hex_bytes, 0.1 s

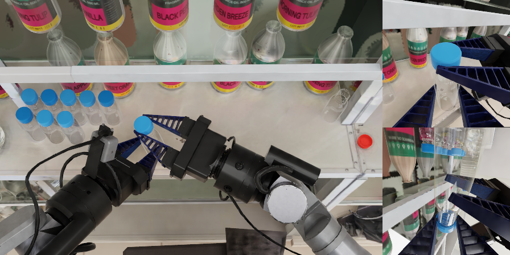R -87 798 329, -89 -1 46, -46 9 -89, 32. L -77 855 318, 58 31 75, 82 -21 -54, 38. Camera 1013, 0 93 38, 100 0 0

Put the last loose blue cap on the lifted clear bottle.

81C80D7FC81180A84FFFF800800800800800800FFF
